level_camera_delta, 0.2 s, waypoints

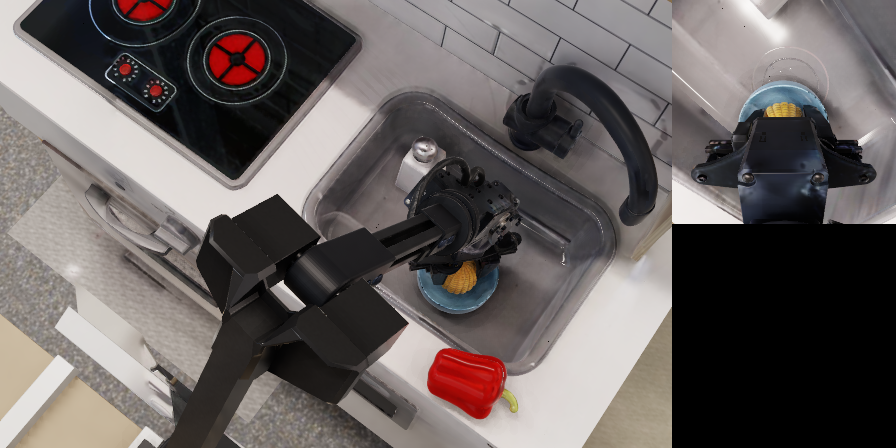R 116 787 242, 1 100 1, 98 -1 18, 33. Camera 763, 0 94 34, 100 0 0

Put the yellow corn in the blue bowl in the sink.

R499506500499499501482
